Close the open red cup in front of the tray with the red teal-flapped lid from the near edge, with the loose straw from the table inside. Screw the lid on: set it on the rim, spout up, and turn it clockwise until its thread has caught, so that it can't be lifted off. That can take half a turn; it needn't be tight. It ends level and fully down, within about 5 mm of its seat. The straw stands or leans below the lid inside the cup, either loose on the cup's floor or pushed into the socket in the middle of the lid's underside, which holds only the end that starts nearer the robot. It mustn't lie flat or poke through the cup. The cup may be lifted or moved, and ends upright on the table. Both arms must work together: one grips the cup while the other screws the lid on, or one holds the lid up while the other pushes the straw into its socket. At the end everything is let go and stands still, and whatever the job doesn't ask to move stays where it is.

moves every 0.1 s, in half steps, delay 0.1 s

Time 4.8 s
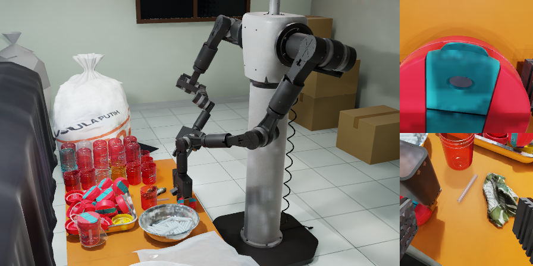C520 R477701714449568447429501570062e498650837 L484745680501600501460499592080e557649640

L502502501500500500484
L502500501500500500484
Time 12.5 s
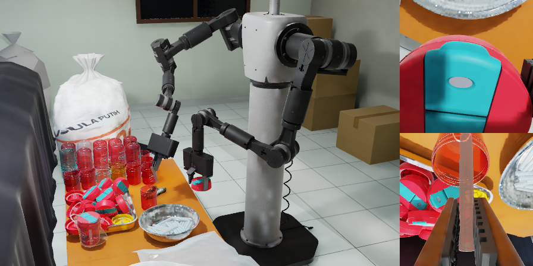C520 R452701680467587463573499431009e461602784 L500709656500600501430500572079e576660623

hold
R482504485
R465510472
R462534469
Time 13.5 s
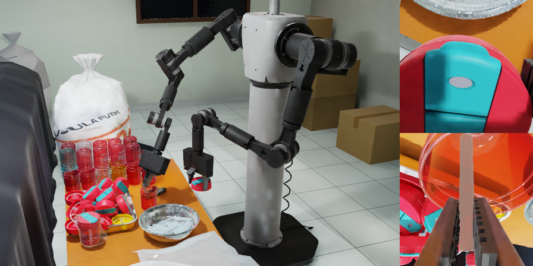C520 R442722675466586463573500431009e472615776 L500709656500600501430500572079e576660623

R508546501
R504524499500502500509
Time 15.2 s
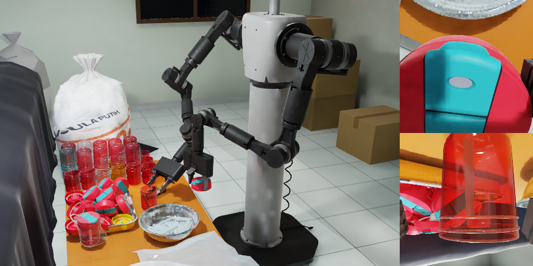C520 R452730685442553438572499431077e483639798 L500709656500600501430500572079e576660623

R509534503496500505500
R510516502
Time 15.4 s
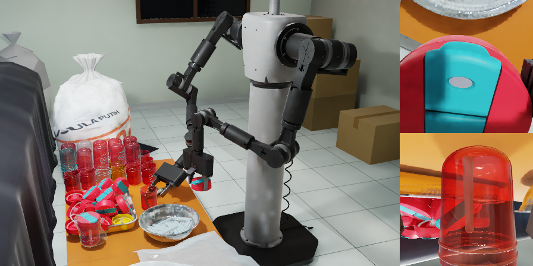C520 R453735686440551438572500431080e487642798 L500709656500600501430500572079e576660623

hold
hold
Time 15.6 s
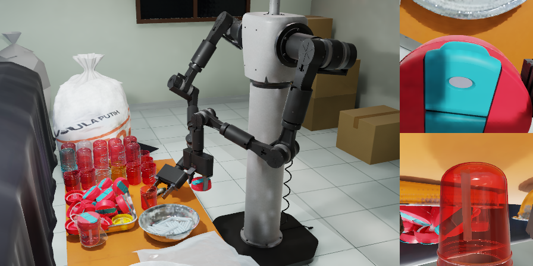C520 R453735686441551438572500431080e488643798 L500709656500600501430500572079e576660623

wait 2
R492506480
R482512462
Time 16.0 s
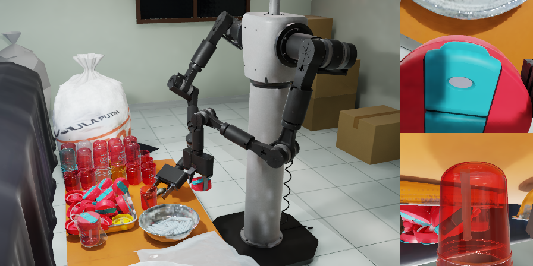C520 R453735684441551438573500431080e489643795 L500709656500600501430500572079e576660623

R476514455
R472512456
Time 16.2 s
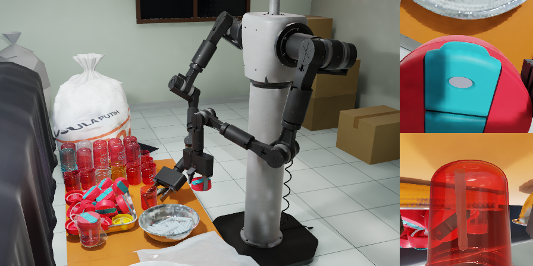C520 R449737679441551437573500431080e491642789 L500709656500600501430500572079e576660623

R471510462
R474508467
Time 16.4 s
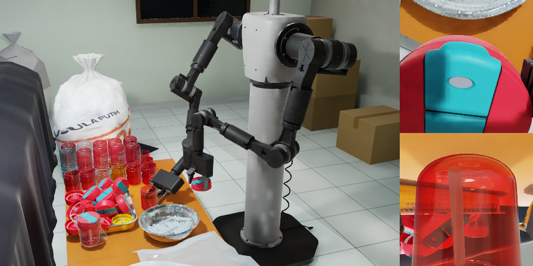C520 R447738676441551437573500431080e493642785 L500709656500600501430500572079e576660623

R486504480497502501474
R499500491500502500474
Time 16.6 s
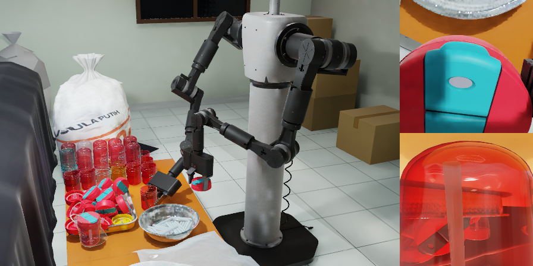C520 R444738674440550437572500431071e494641781 L500709656500600501430500572079e576660623

R503500497500500500484
R500500500500500500484
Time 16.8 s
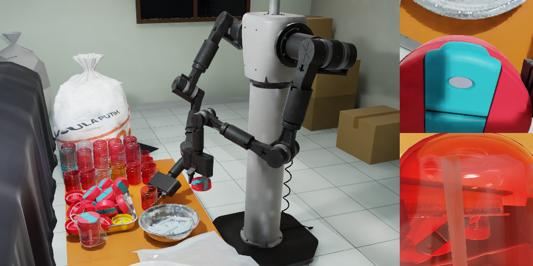C520 R444738673440550438572500431071e495641780 L500709656500600501430500572079e576660623

R499500502500500500484
hold
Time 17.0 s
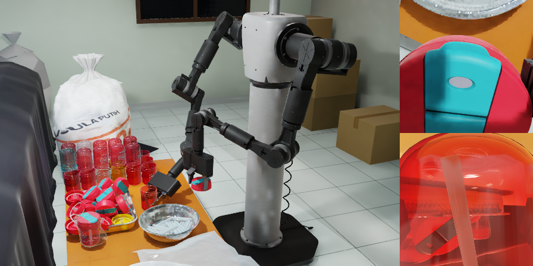C520 R445738674440550438572500431071e495641780 L500709656500600501430500572079e576660623

hold
hold
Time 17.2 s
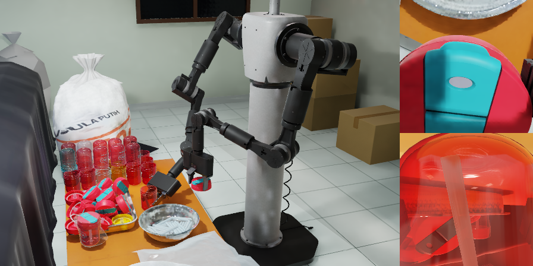C520 R445738673440550438572500431071e495641781 L500709656500600501430500572079e576660623

hold
R512484502
R526470505
R558478515
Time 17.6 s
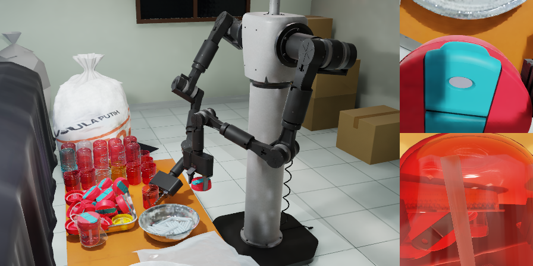C520 R448735673440550437572499431071e493641783 L500709656500600501430500572079e576660623

R581490523
R599502526 L492496521
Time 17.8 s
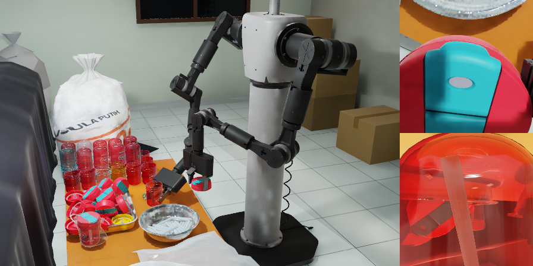C520 R456733675440550437572499430071e493643788 L500709656500600501430500572079e576660623

R603504527 L487494540e477492515
R595512524 L476490572e464486536
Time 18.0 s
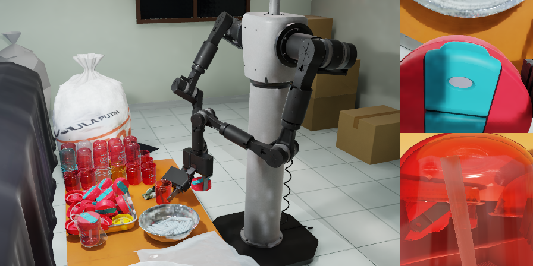C520 R466733678440550438572499430071e495646791 L499709660500600500430500571079e574659625

R582520521 L468488588
R555526514e538526514 L463484606
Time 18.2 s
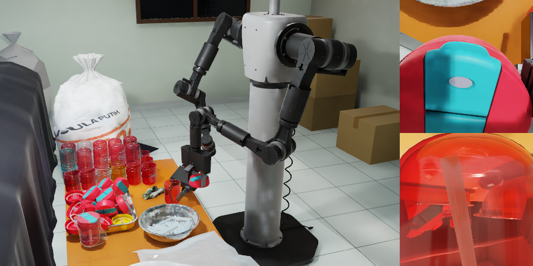C520 R474735680440550438572500431071e498648793 L496708668501600500430500571079e570657630

R535528509e534520506 L462484610
R515518506 L456494592
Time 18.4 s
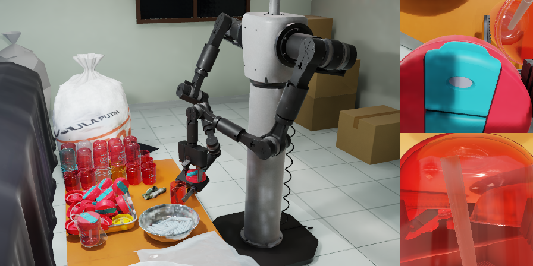C520 R477738681440550437572499431071e501650794 L493707679501600500430500571079e565654637

R506506502 L450504571
L459514530e456470509
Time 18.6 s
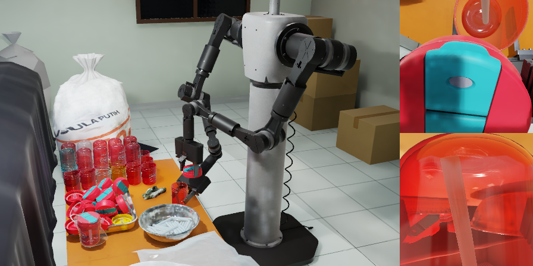C520 R478739682440550438572500431071e502651794 L487708688500600501430500571079e559650643

L468518501e468480484
L481512487
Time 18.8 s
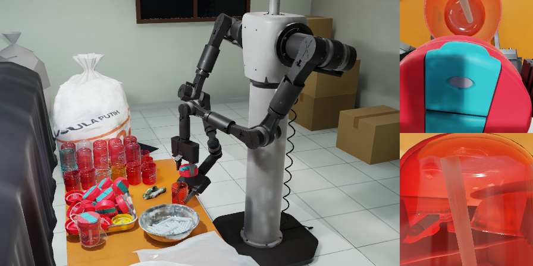C520 R478739682440550438572500431071e502651794 L484710688500600501430499571079e557649642

L494502493
hold
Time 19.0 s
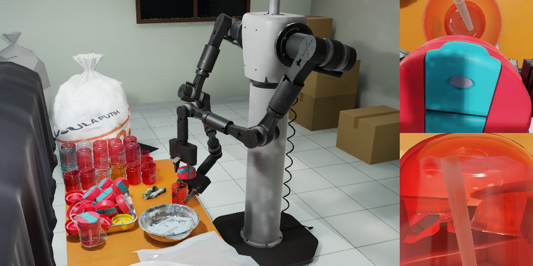C520 R478739682440550438572500431071e502651794 L484710687500600500430500571079e556648642

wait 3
L486506486
L472512473
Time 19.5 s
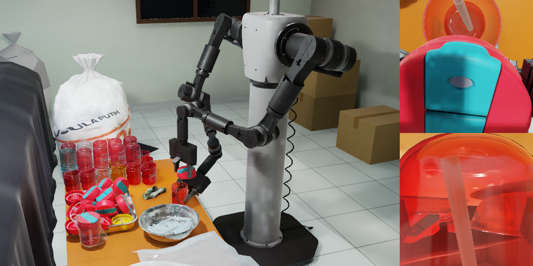C520 R478739682440550438572500431071e502651794 L483710687500600501430500571079e555648641

L462518463
L459522461
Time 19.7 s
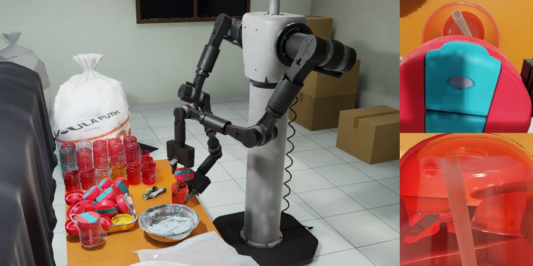C520 R478739682440550438572500431071e502651794 L479712683500600501430500571079e553646640

L475528474e479484477
L491532488e487492483
